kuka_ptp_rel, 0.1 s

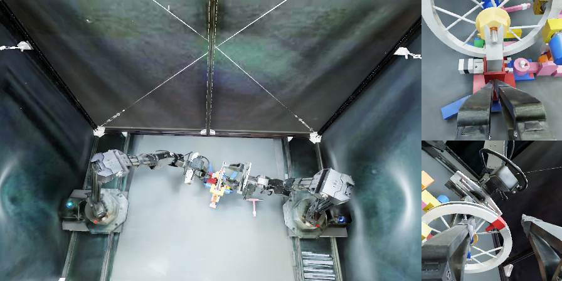R joints -29 3 60 -16 -65 -44, 154 -73 186, 23 97 0, 62 -14 77, 55. L joints 36 23 26 -98 40 131, 173 -10 68, -20 -83 -52, -97 24 -1, 0. Camera -202 5 1269, 43 -2 -90, 2 -100 3

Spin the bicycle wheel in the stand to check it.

R: PTP_REL {A1 -1.78, A2 0.17, A3 -0.44, A4 -2.24, A5 -0.13, A6 2.99}
R: GRIP(55.9)
